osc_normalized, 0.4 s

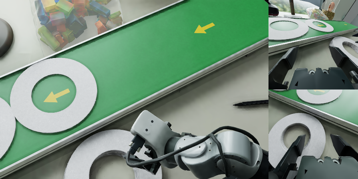R 267 -92 47, 66 37 -66, 49 -87 0, 66. L 305 164 51, 80 -53 -28, -50 -85 19, 83. Camera 64 26 673, 44 -25 -86, -49 -87 0

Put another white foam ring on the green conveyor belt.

[0.004, 0.001, -0.001, 0.000, 0.000, 0.000, -0.59, 0.000, 0.000, 0.000, 0.000, 0.000, 0.000, -1.00]
